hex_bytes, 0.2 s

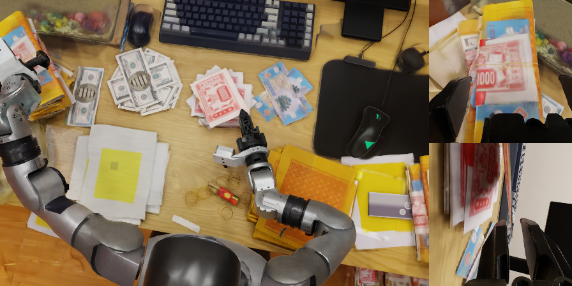R 67 887 252, -20 24 95, -11 -97 22, 12. L -400 776 330, -34 66 67, 87 -6 49, 81. Camera 944, 0 98 20, 100 0 0

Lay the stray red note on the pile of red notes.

8017E07E587380A7FF6A4800800800800800800013
